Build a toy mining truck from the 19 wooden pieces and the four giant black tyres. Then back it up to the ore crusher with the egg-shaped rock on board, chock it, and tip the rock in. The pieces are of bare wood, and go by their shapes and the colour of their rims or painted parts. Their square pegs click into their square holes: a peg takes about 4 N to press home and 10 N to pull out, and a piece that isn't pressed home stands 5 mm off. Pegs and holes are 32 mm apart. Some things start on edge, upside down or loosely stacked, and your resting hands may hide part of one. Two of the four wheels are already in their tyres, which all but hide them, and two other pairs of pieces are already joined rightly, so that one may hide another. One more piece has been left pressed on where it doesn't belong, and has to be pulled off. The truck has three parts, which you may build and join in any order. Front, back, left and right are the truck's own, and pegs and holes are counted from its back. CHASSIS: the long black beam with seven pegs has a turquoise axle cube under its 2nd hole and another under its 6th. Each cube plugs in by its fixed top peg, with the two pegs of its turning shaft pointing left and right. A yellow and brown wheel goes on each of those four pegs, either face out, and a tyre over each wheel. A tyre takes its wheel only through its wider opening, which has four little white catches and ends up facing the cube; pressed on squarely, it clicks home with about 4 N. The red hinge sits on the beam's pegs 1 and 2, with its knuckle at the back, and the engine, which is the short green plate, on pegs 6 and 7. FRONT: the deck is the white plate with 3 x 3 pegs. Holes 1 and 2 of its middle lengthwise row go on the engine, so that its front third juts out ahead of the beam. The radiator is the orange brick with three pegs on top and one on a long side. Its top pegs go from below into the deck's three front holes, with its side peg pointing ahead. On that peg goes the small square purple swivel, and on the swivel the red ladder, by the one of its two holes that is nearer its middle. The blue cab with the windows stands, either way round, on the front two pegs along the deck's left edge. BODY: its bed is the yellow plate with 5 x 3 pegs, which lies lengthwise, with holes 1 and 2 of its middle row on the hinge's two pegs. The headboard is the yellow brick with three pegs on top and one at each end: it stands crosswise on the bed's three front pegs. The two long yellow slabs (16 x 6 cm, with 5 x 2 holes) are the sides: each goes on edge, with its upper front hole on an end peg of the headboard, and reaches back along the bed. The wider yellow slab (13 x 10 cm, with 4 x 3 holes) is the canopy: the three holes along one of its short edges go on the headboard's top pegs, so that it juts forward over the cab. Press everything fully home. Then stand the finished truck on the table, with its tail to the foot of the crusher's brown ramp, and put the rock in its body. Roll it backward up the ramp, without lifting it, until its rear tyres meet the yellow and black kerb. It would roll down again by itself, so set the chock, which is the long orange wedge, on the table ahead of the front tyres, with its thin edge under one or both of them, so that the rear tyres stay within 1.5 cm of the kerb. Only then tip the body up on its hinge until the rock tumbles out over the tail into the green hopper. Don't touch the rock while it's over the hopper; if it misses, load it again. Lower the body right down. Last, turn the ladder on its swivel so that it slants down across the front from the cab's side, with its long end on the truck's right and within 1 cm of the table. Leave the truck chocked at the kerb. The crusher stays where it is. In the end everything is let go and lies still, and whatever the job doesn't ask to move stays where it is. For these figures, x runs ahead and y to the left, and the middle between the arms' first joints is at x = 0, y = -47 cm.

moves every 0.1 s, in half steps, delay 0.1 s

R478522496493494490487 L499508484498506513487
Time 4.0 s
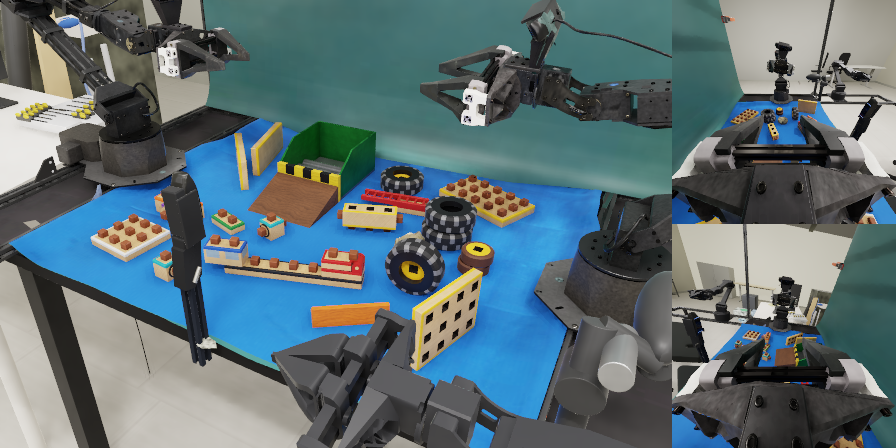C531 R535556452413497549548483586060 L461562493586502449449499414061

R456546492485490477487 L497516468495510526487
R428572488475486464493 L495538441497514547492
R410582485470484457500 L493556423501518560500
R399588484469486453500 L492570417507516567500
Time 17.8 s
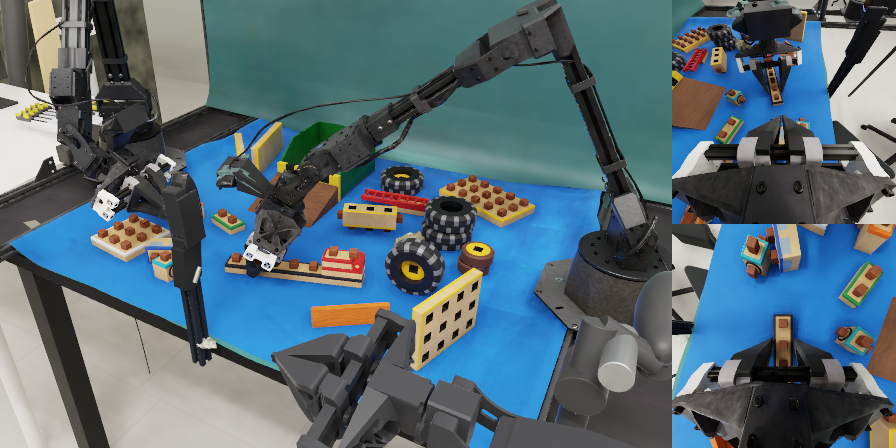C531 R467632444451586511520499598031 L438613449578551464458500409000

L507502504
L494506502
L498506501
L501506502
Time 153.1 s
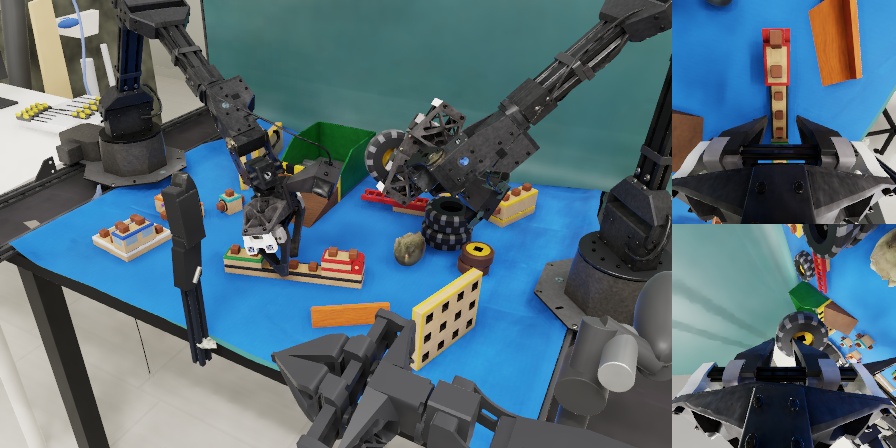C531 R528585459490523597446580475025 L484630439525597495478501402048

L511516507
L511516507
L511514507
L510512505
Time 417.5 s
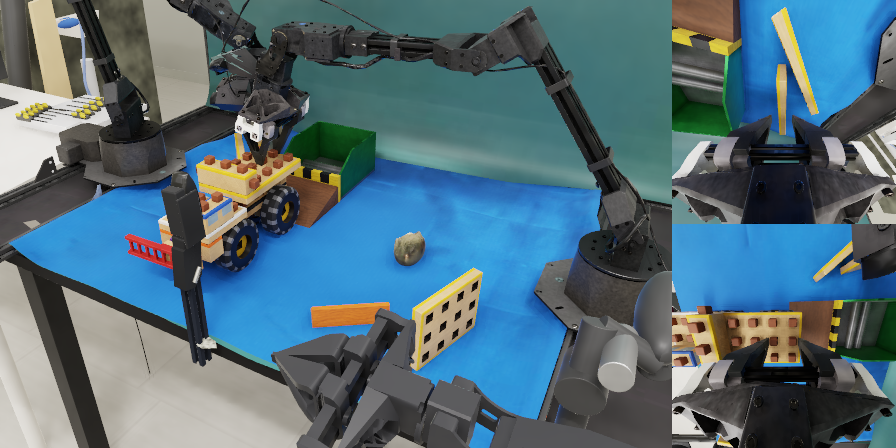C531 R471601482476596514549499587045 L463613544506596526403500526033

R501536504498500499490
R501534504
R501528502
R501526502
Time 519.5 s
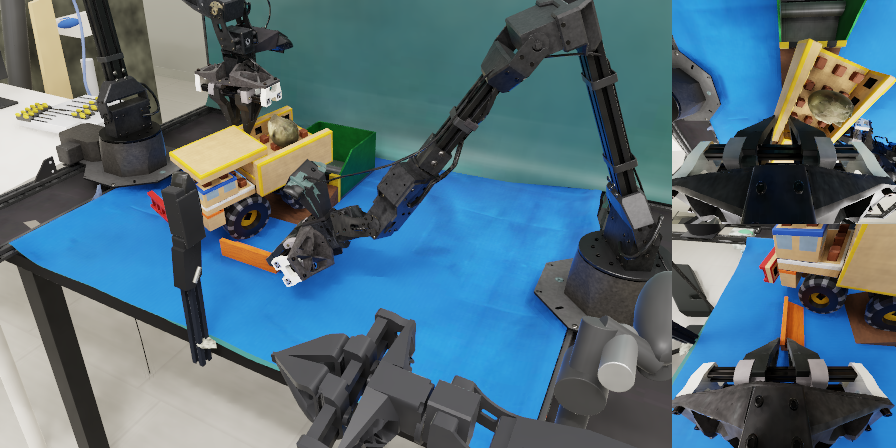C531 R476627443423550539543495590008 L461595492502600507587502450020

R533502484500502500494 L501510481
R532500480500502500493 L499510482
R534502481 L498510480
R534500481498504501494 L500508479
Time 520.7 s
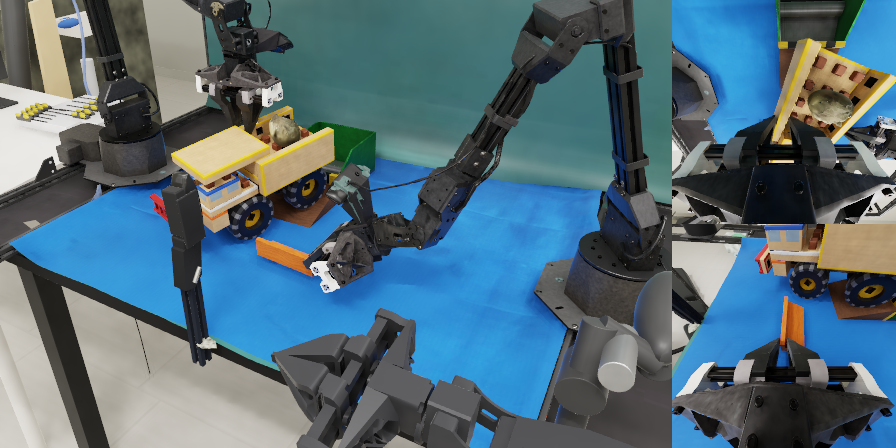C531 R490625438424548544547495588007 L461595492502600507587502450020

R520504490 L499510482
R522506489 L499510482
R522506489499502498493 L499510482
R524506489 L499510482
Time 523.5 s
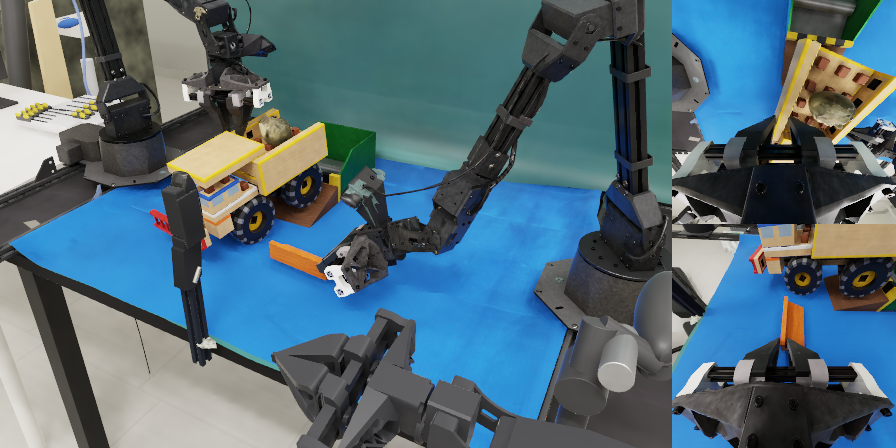C531 R495625436425549545549495587008 L456597490507600502592494462020

L470508484495492504490
L471506481495492504490
L471506481495490506490
L472506483495492506490
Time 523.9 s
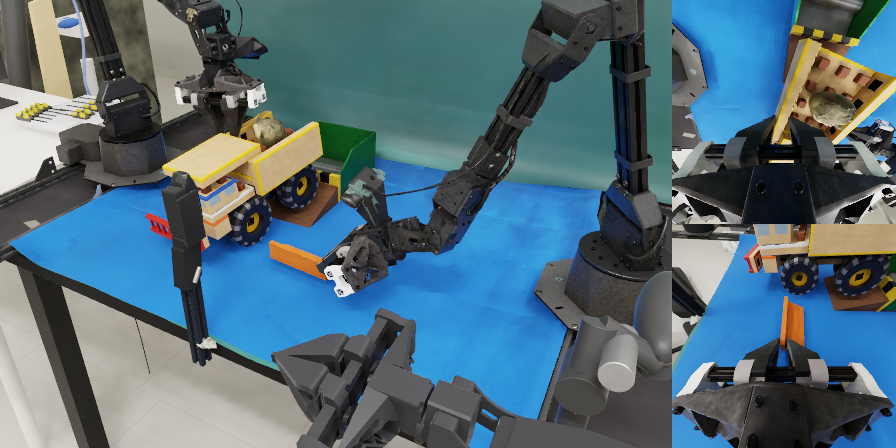C531 R495625436425549545549495587008 L454597489508600501594493466019

L473506481495494506490
L473506481495496506490
L475506485497496505490
L477504486497498505490
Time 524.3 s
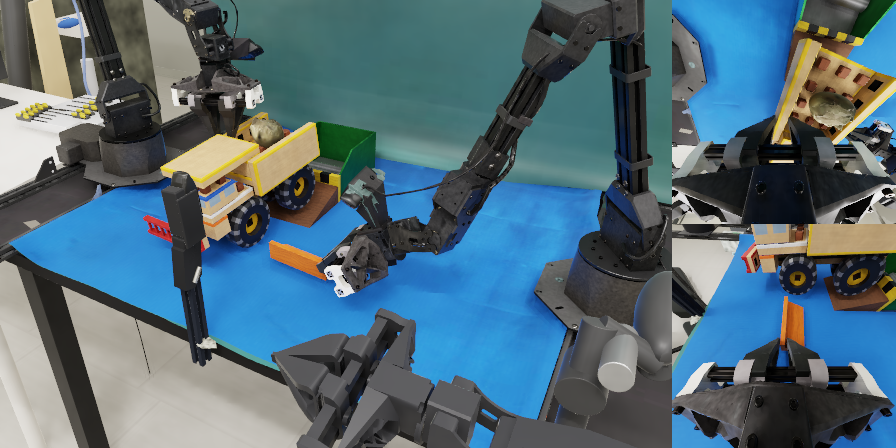C531 R495625436425549545549495587008 L453598488508600499595492468019

L480504489
L480504489
L480504489
L480504489
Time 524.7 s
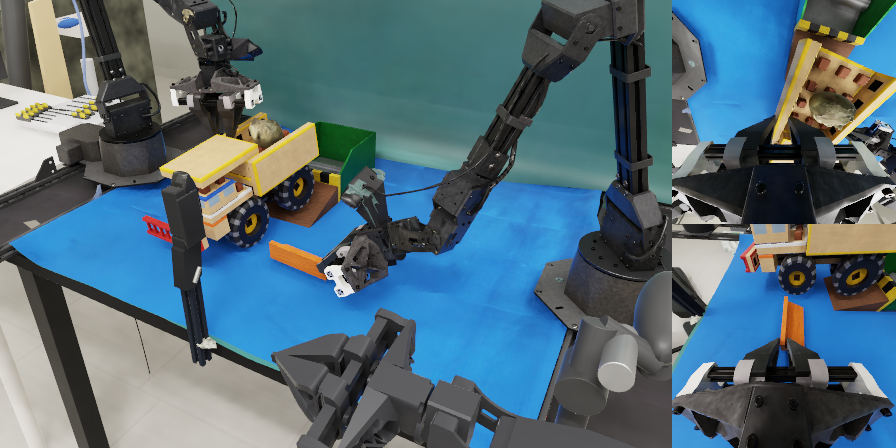C531 R495625436425549545549495587008 L452598488507600499595493469019

L482504489
L488504493
L493502496
hold
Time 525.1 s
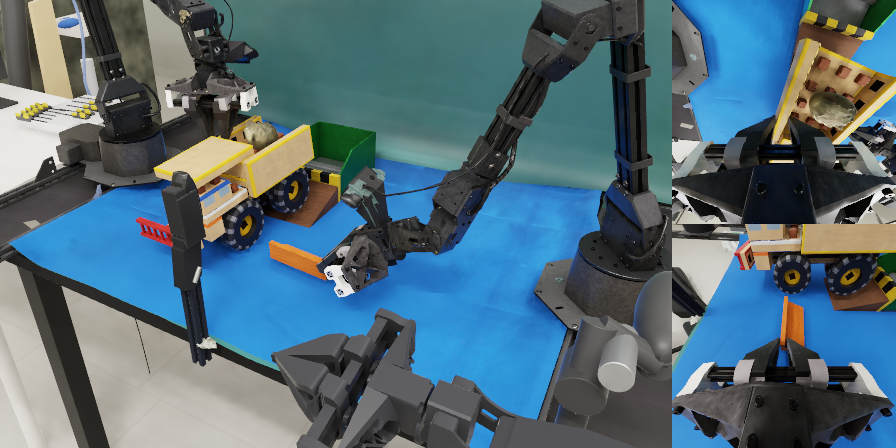C531 R495625436425549545549495587008 L450598486506600498595494470019

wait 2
L503500497501500502490
L506498492500498506490
L506498486496496507490
L504500484494494508490
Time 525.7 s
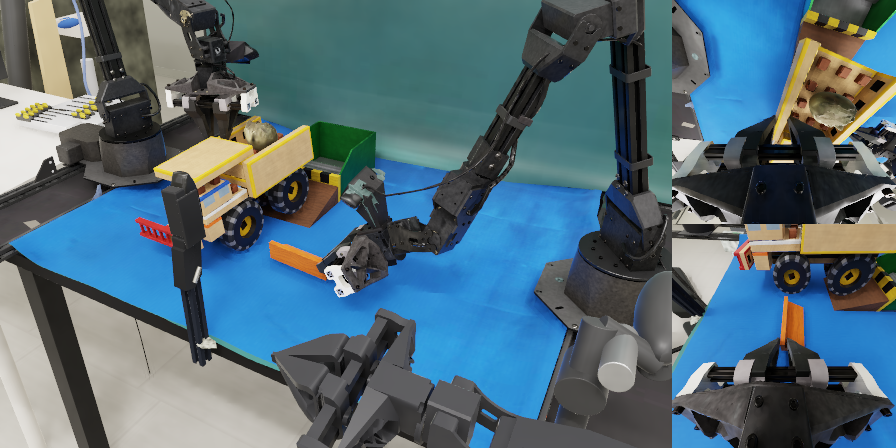C531 R495625436425549545549495587008 L450598485503600498595497470019

L502500480492492509490
L499498477492490509490
L493500475492486507490
L484502474490482503490
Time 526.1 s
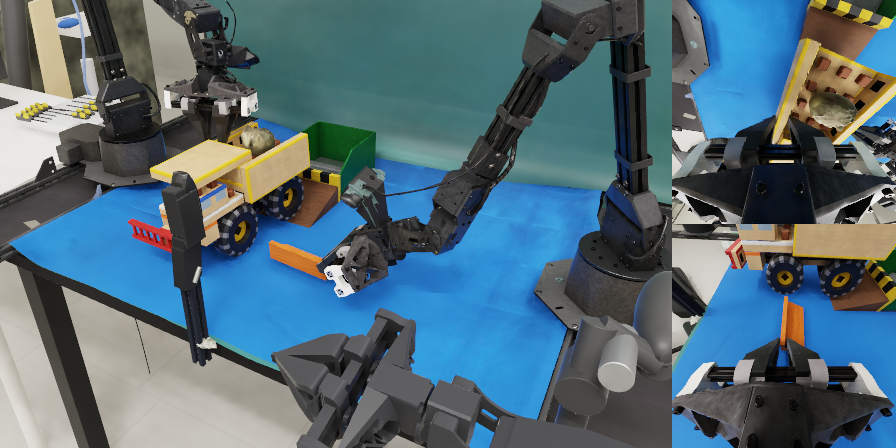C531 R495625436425549545549495587008 L449599482498600495596500474019

L478502467492482500490
L473500460496482499490
L472498456498484499490
L473496452498490499490
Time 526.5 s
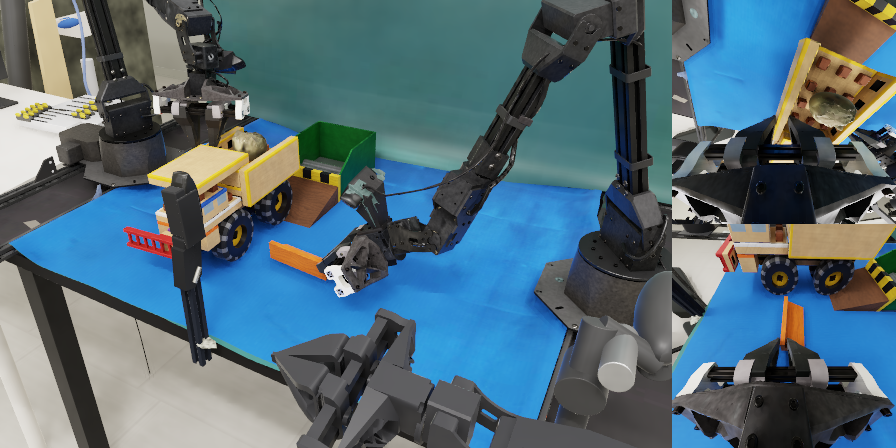C531 R495625436425549545549495587008 L444599477498600493599501487019

L483498463
L488496466495498497490
L488496466
L487496464498498499490
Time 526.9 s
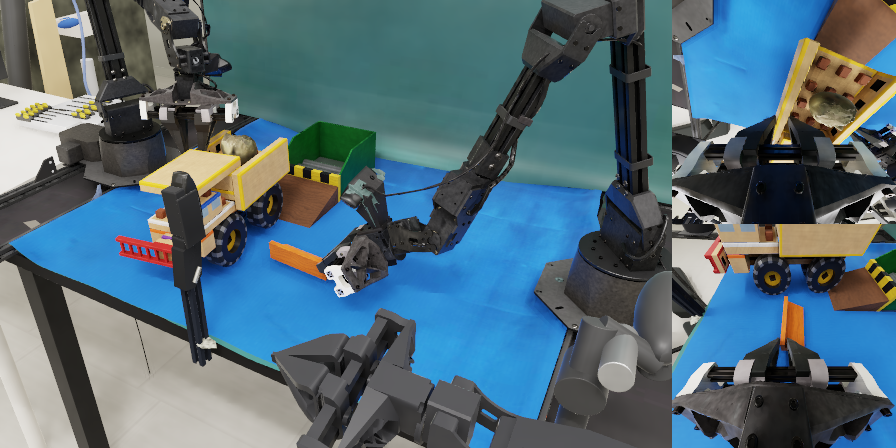C531 R495625436425549545549495587008 L441599473499600493600500491019

L491496471
L494496475
L494494475
L494496473
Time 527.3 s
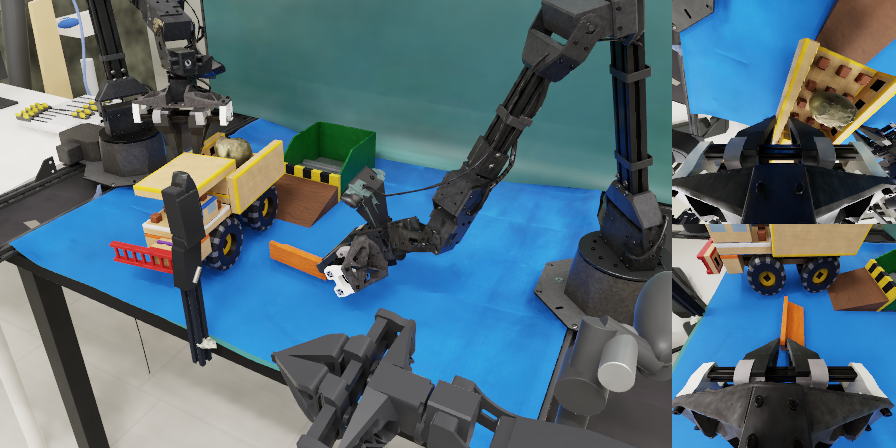C531 R495625436425549545549495587008 L440599470499600493600501492019

L494496473
L496496474496506499490
L496496474496508499490
L499494477496506499490
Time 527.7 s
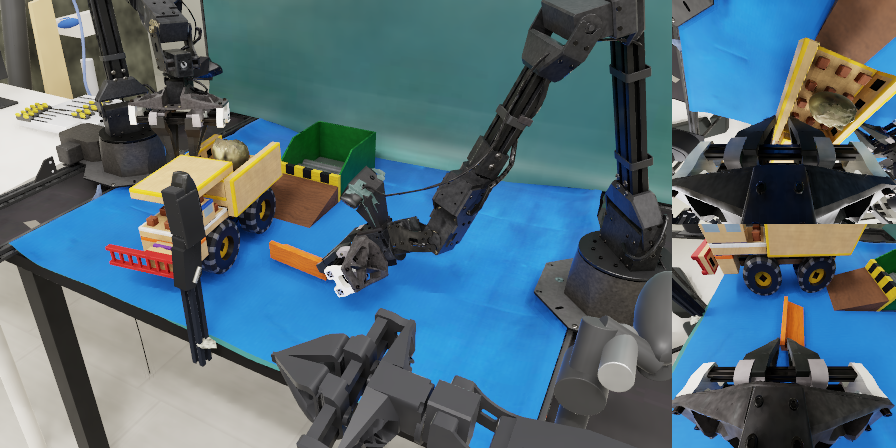C531 R495625436425549545549495587008 L439599468499600493600501491019

L499496482498506499490
L500494485496504499490
L500496487
L500496487
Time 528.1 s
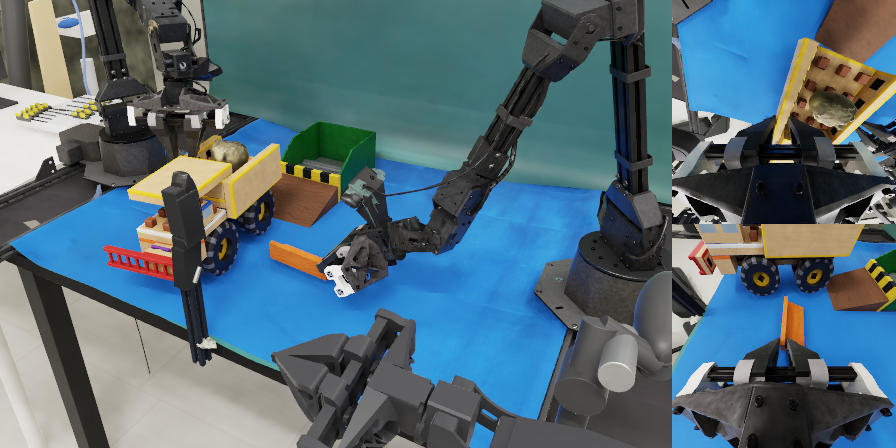C531 R495625436425549545549495587008 L439599467499600493600501491019

L500496487
L500496487
L500496492
L500496494
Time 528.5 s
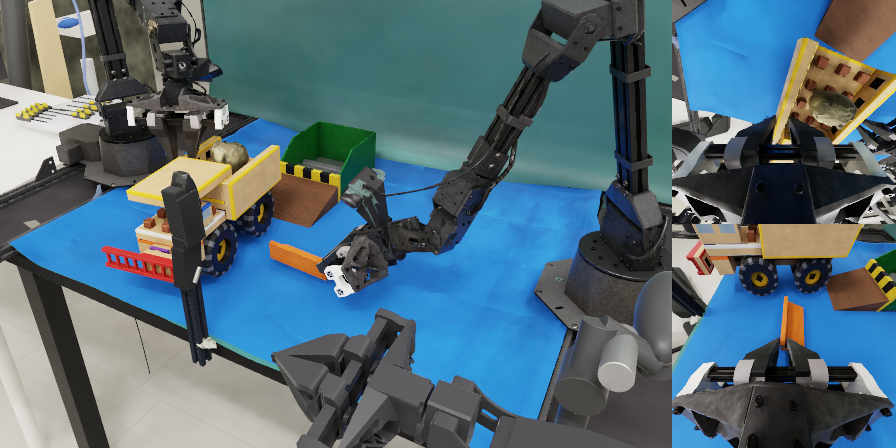C531 R495625436425549545549495587008 L439599466498600492599501490019

L501496496
L501496498
L501496498
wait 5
L502498499499500498514
L502498499499500498509
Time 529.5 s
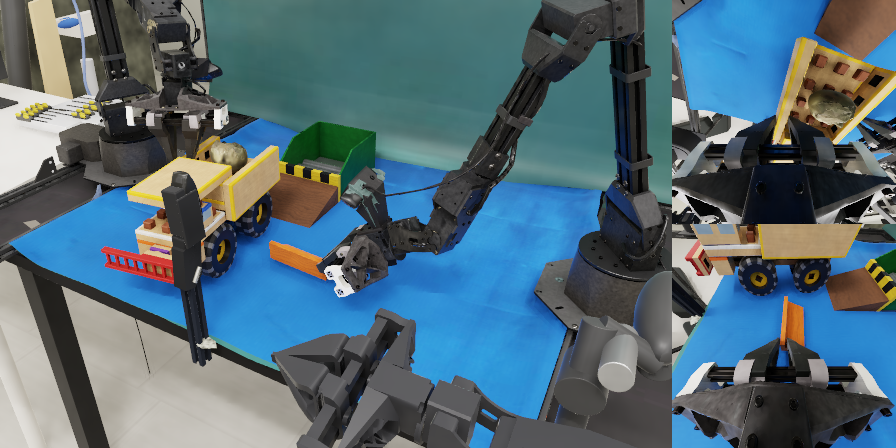C531 R495625436425549545549495587008 L439599466499600491599500489020

L501500502500500500506
hold
L501502504
L501502504
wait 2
L501504502500516500500
L501506502496530501500
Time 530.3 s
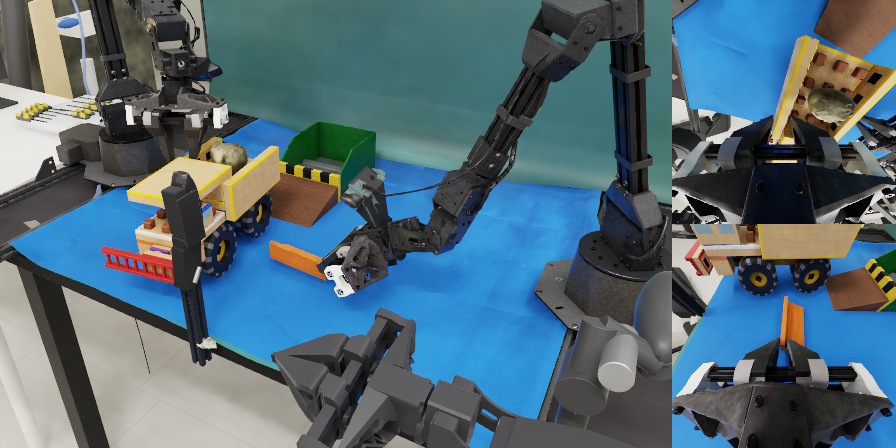C531 R495625436425549545549495587008 L439598465499600491599500485027

L501508502496538501500
L502508501495538504500
L501510504499522502500
L502510506501506502500
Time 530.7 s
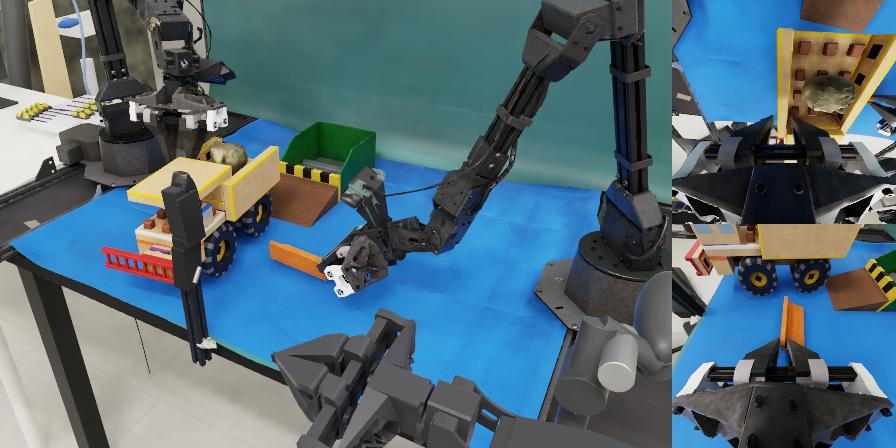C531 R495625436425549545549495587008 L439598465496599488593499463027

L501510504
L499510504
L500510506
L500510506
L501508504
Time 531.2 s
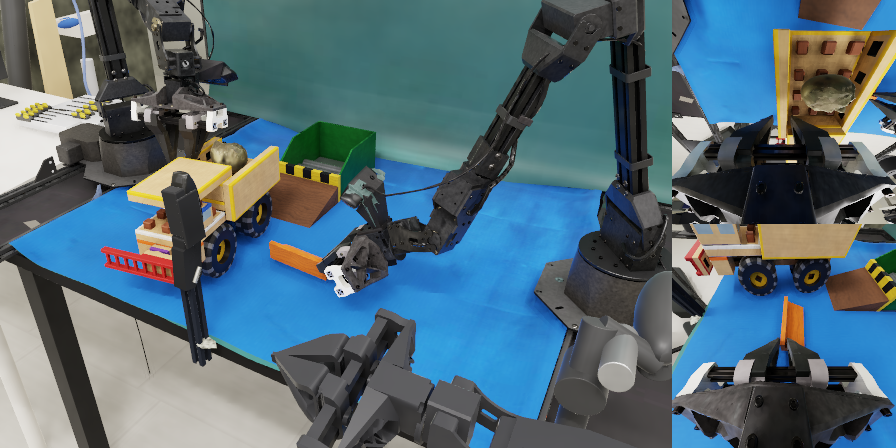C531 R495625436425549545549495587008 L439599465496599488593500463027

L501504504
hold
hold
hold
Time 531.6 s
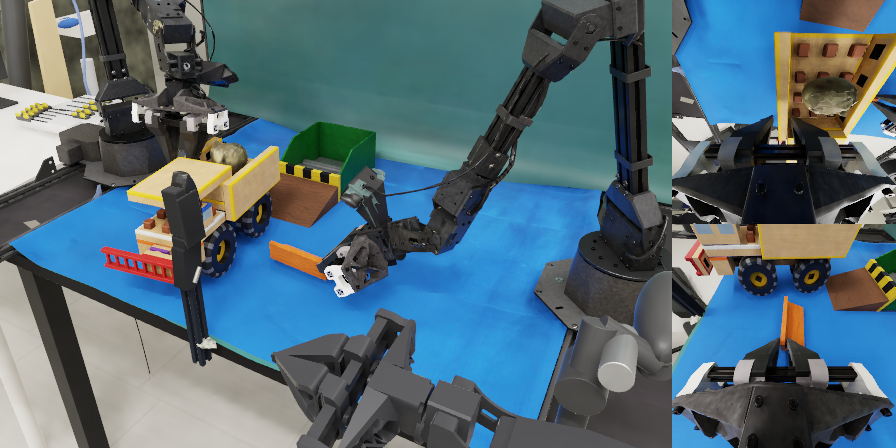C531 R495625436425549545549495587008 L439599465495599489593500463027

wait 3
L502500499500500500473
L502500499500500500473
L500500500501500502486
L500500500500500500486
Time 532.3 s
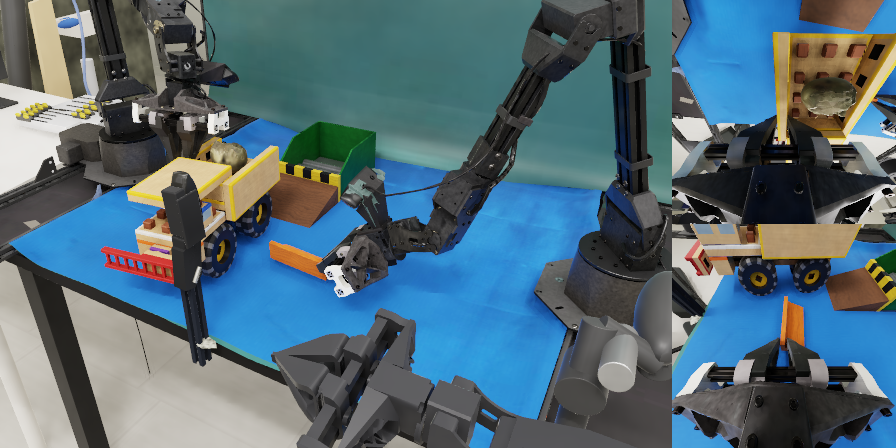C531 R495625436425549545549495587008 L439599466495599489593500463015

L499500498500500500486
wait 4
L502498499500504500490
L507496502500506500490
L514496504500512500490
L519496507500516500490
L523496508499518498490
L525496507497520497490
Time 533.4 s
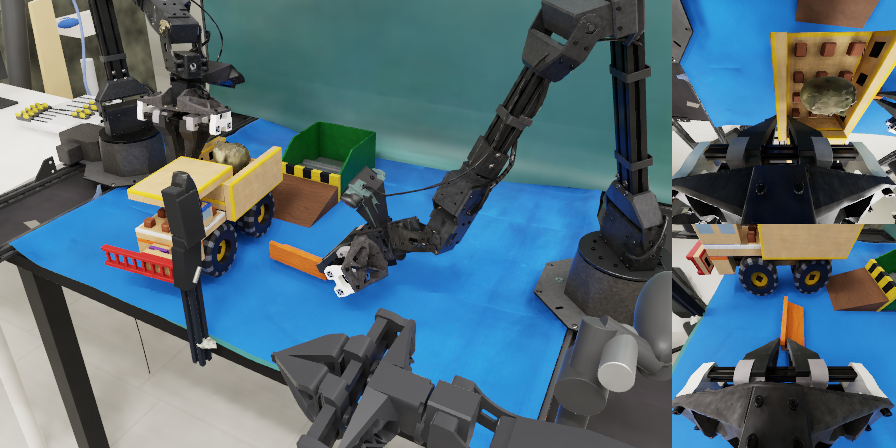C531 R495625436425549545549495587008 L440599467493599490590502456015

L528496510499520498490
L531494512499520498490
L534494515499518496490
L536494516497516497490
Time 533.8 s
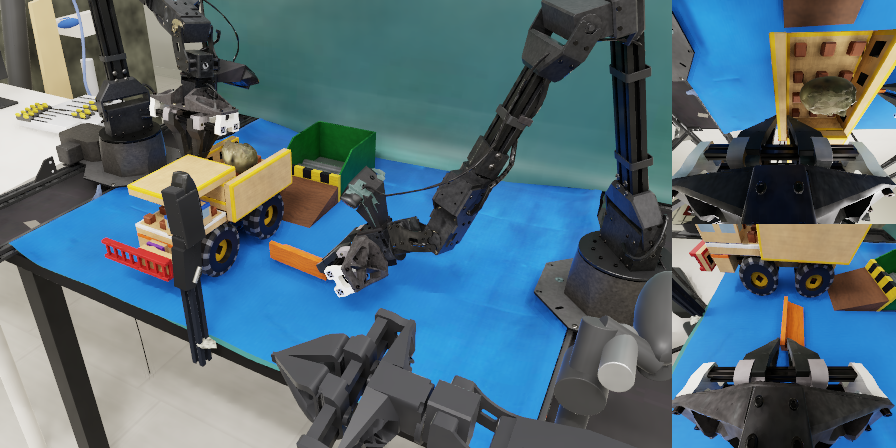C531 R495625436425549545549495587008 L444599469491599491583502445015

L536494516497512497490
L534494517499510496490
L528494510499506496490
L526496509
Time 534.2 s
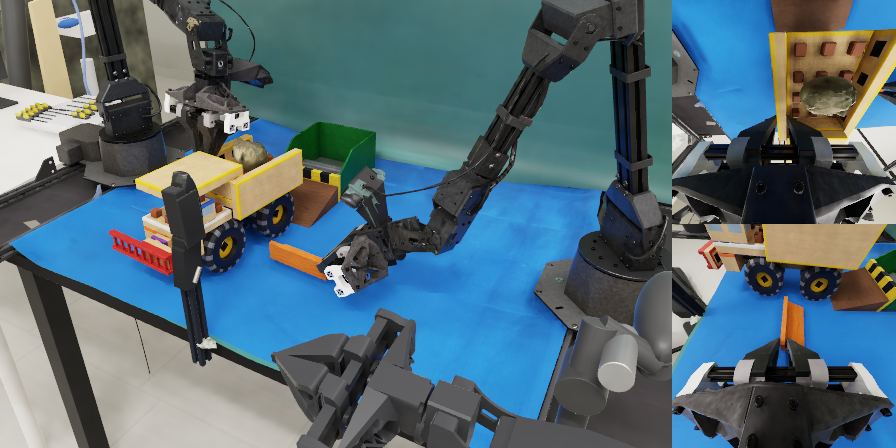C531 R495625436425549545549495587008 L448599472490599491579503439015

L524494510
L524494511
L524496510498500494490
L524496511
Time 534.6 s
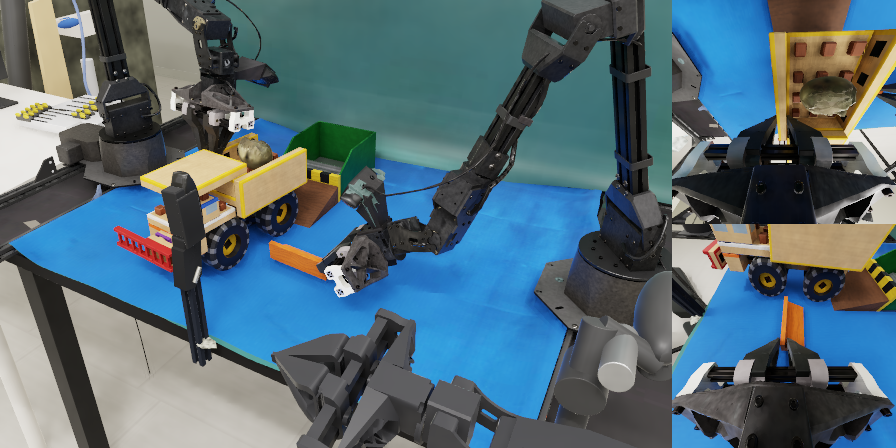C531 R495625436425549545549495587008 L449599473489599492579503438015

L524496511
L523494508496498495490
L520494504496498495490
L515496502
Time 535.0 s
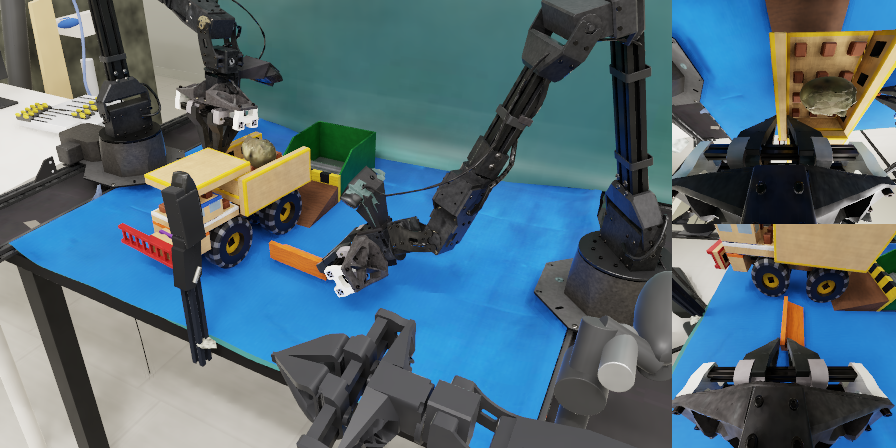C531 R495625436425549545549495587008 L450599475490599492578503438015

L515496500
L514494498496498495490
L514494498496498495490
L512496498
L512496498
L512494498
L512494498
L510496499
L510496499
L512494498
L509496503
L505496511497496497490
L513496517499496496490
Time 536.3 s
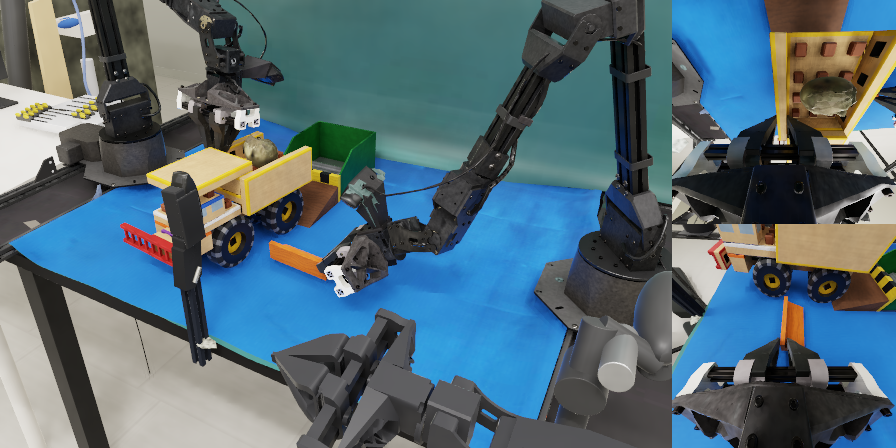C531 R495625436425549545549495587008 L451599475490599491579502438015

L519496521
L524492524501498498490
L528490523506498498490
L528486523507498496490
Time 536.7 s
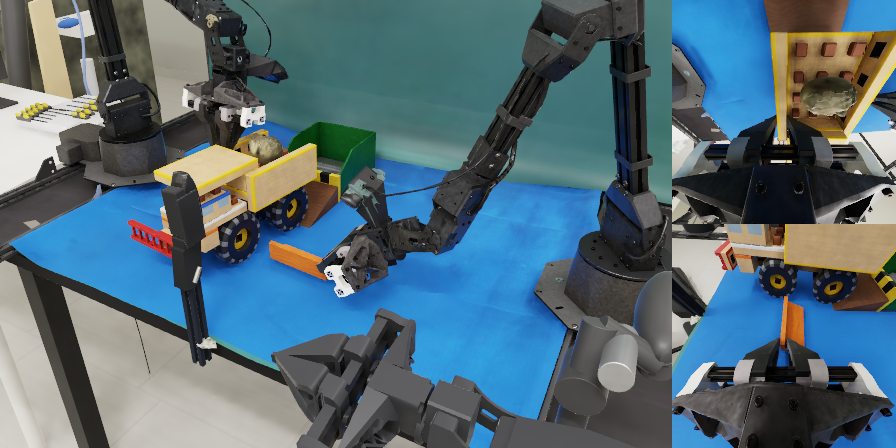C531 R495625436425549545549495587008 L454599479490599493579503439015

L525488526507496494490
L523488527506494492490
L521488527508492491490
L519488528507490489490
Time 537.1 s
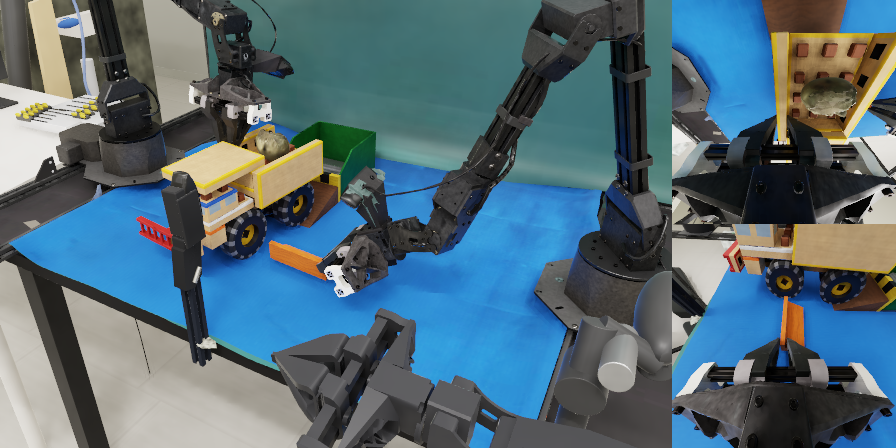C531 R495625436425549545549495587008 L456598481492600496579504439015

L516488531507488489490
L513488529505486490490
L509490529505484490490
L506492527506484492490
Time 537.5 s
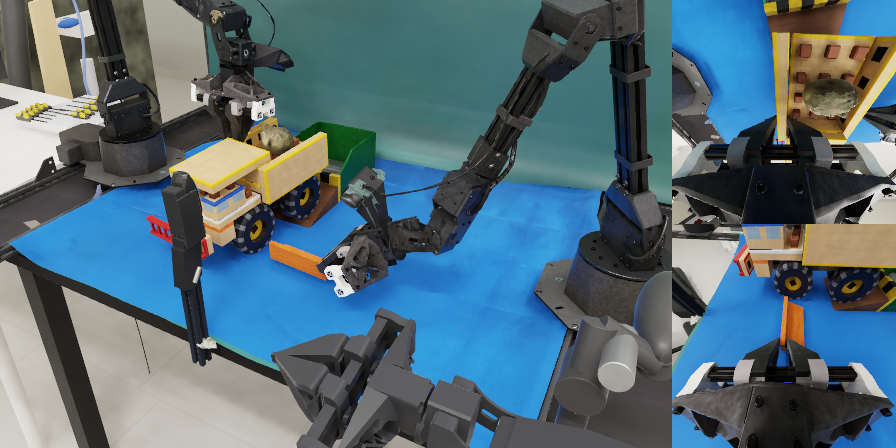C531 R495625436425549545549495587008 L458598484497600499582502443015

L504492526504484493490
L501494525505484494490
L499494525505486494490
L501494523503488497490
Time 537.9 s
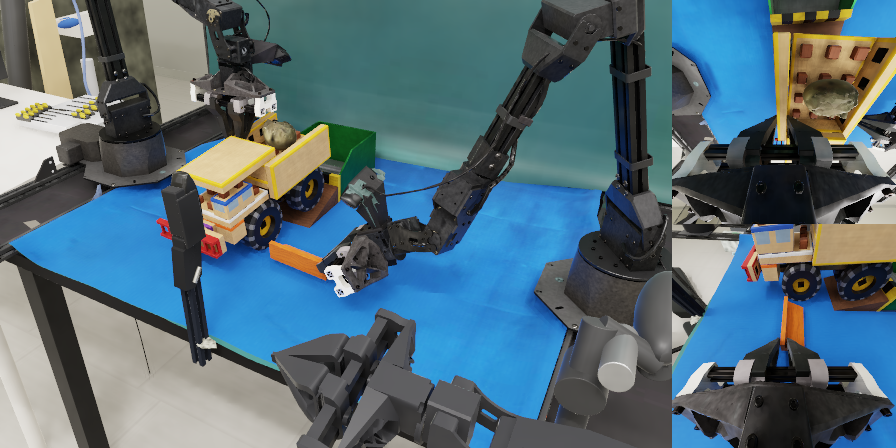C531 R495625436425549545549495587008 L458597486500600501586500448015

L500494521503490497490
L499494519503492497490
L499494517501492498490
L498494515502494499490
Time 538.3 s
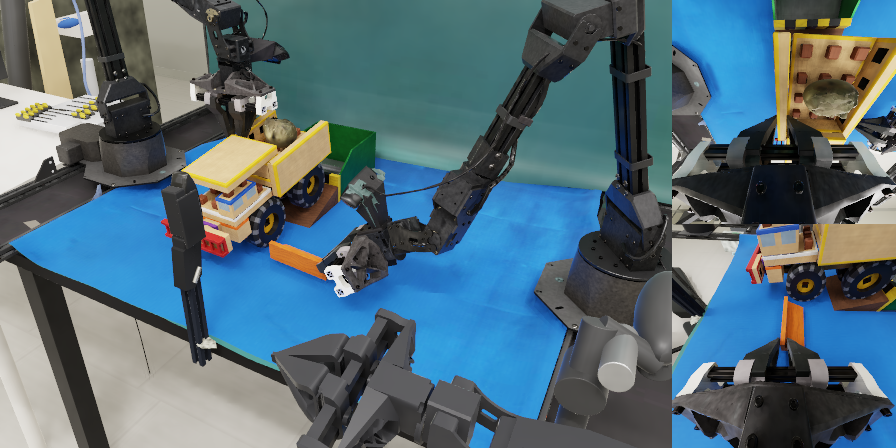C531 R495625436425549545549495587008 L458597487501600502586500449015

L498494513
L498496513
L499496511
L498496509
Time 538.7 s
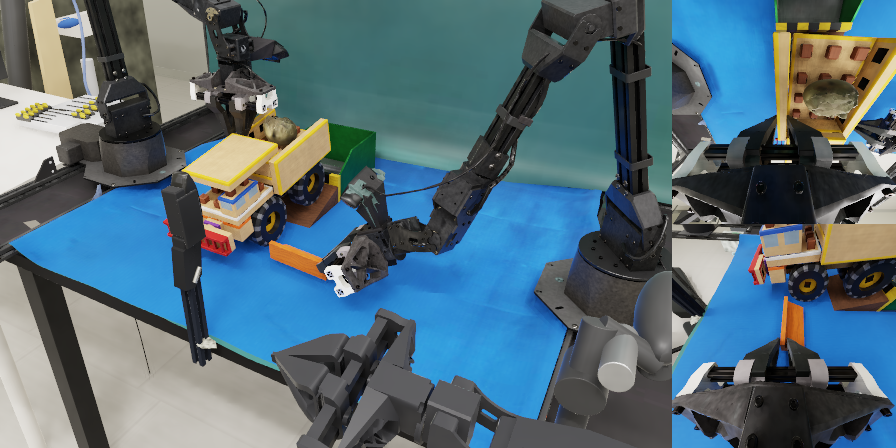C531 R495625436425549545549495587008 L459597488501600502587500451015

L497498505
hold
hold
hold
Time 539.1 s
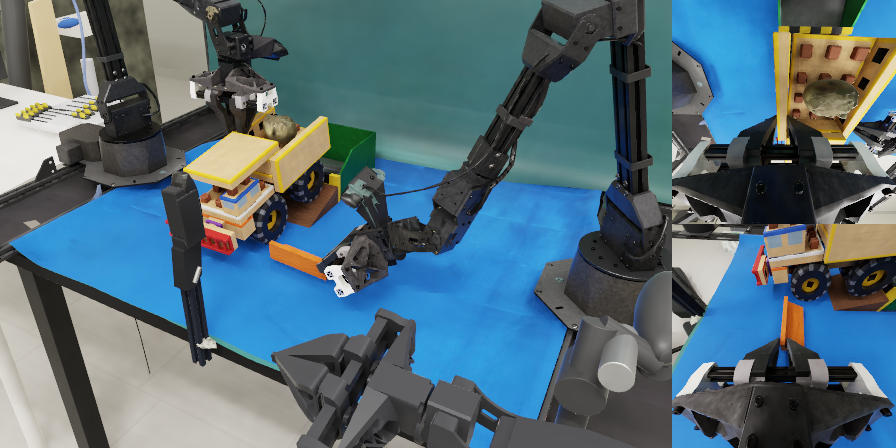C531 R495625436425549545549495587008 L458597488501600503588500452015

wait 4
R497502505 L502500499
R493500511496500501493 L506500500502502499490
R489502512494498502493 L507498502
R485502513494498502493 L509498503503502497490
R483500511494498502493 L510498505
